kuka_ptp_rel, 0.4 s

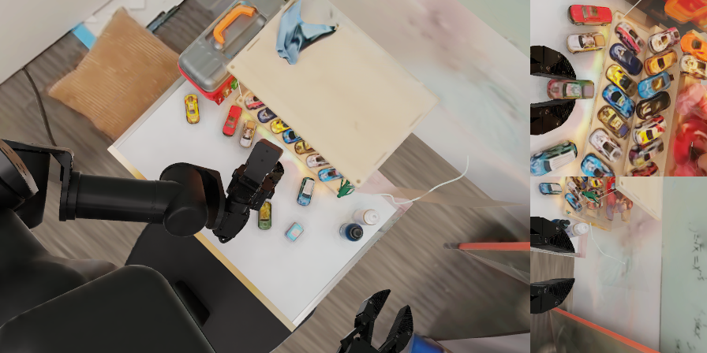R joints 29 -75 43 -135 -45 -12 -51, 269 -227 257, 81 11 -58, 15 -99 2, 35. L joints 8 20 -45 -92 54 9 58, 292 119 39, 52 16 -84, 29 -96 0, 27. Camera 208 26 1097, 6 7 -100, 74 -67 -1

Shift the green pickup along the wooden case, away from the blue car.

R: GRIP(36.4)
L: PTP_REL {A1 1.72, A2 -3.31, A3 3.98, A4 1.68, A5 0.98, A6 -5.75, A7 4.10}
L: GRIP(15.9)
